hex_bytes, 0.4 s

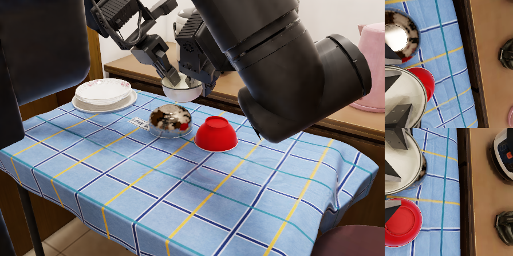R 20 338 806, 3 81 59, 89 25 -39, 25. L -50 337 857, 54 83 15, 57 -24 -78, 8. Camera 496, 0 49 87, 100 0 0

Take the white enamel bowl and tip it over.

843802762800800800C097FD7F57FA800800800FFF
